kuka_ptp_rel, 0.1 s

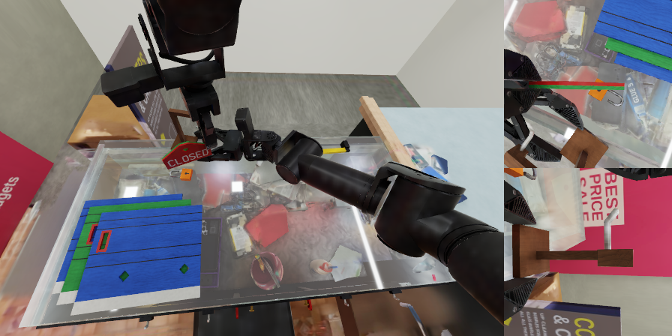R joints -53 -14 78 -52 -49 -16 34, 530 153 188, 23 95 -20, 97 -23 0, 64. L joints 68 162 76 -87 -95 -83 22, 449 86 291, -2 -2 -100, 93 37 -2, 8. Camera 164 26 656, 50 -10 -86, -8 -99 7

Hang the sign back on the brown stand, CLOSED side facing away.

R: GRIP(50.1)
L: PTP_REL {A1 1.19, A2 0.01, A3 1.36, A4 3.90, A5 8.06, A6 -1.74, A7 -8.91}
L: GRIP(0.0)
